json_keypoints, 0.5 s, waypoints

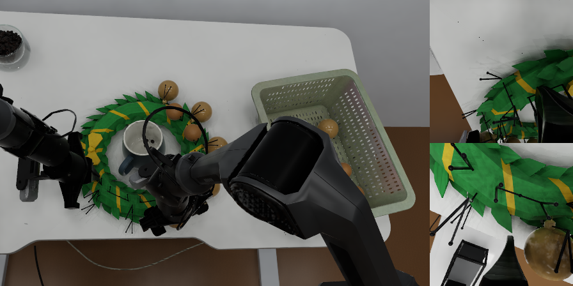R 204 -28 34, -1 -1 -100, 44 -90 0, 65. L 287 140 45, 11 -34 -93, 99 2 11, 0. Camera 5 0 850, 41 -13 -90, -5 -99 12
{"right": {"points": [205.1, -27.7, 154.2, 185.4, 9.5, 34.1, 223.0, -66.4, 34.3]}, "left": {"points": [273.8, 181.1, 156.9, 297.2, 140.4, 46.1, 277.4, 139.9, 43.8]}}

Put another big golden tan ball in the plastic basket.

{"right": {"points": [206.1, -28.6, 153.9, 200.4, -18.9, 33.9, 210.6, -40.0, 34.0]}, "left": {"points": [268.7, 184.9, 144.8, 290.3, 148.3, 32.1, 270.1, 147.9, 30.2]}}
